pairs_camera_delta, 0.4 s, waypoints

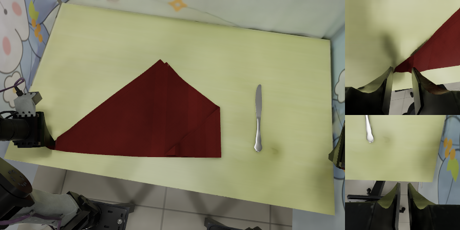R 373 91 582, 5 -9 99, 99 12 -4, 12. L -389 81 792, 26 6 96, 97 -4 -26, 29. Camera 802, 0 -31 -95

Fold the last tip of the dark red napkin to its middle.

R: position x=+0 y=+0 z=+0 grip=-1 | L: position x=+10 y=+6 z=+2 rotation rx=-0.9 ry=+3.3 rz=-1.5 grip=+1
